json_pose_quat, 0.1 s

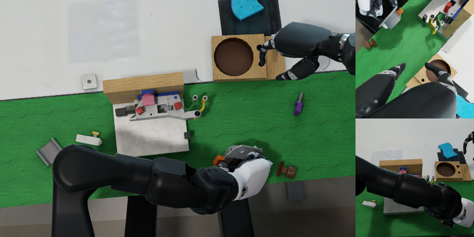R 527 -182 208, -34 36 -87, 72 69 1, 33, tips 6 93 173, 8 145 187, -6 94 121, -25 98 124, -43 98 120. L 335 -108 85, 41 29 -86, -22 -89 -41, 53, tips 4 106 165, 5 180 167, 14 113 108, 34 116 106, 51 119 104. Camera 306 23 1218, 13 -1 -99, -5 -100 0
{"right": {"position": [0.527, -0.182, 0.208], "rotation": [0.236, -0.379, -0.889, -0.103], "gripper": 0.033, "thumb": [0.006, 0.093, 0.173], "index": [0.008, 0.145, 0.187], "middle": [-0.006, 0.094, 0.121], "ring": [-0.025, 0.098, 0.124], "little": [-0.043, 0.098, 0.120]}, "left": {"position": [0.335, -0.108, 0.085], "rotation": [0.184, -0.953, 0.150, -0.186], "gripper": 0.053, "thumb": [0.004, 0.106, 0.165], "index": [0.005, 0.180, 0.167], "middle": [0.014, 0.113, 0.108], "ring": [0.034, 0.116, 0.106], "little": [0.051, 0.119, 0.104]}}

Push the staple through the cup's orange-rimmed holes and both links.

{"right": {"thumb": [0.006, 0.092, 0.173]}, "left": {"position": [0.338, -0.110, 0.091], "rotation": [0.201, -0.925, 0.197, -0.257], "gripper": 0.006}}
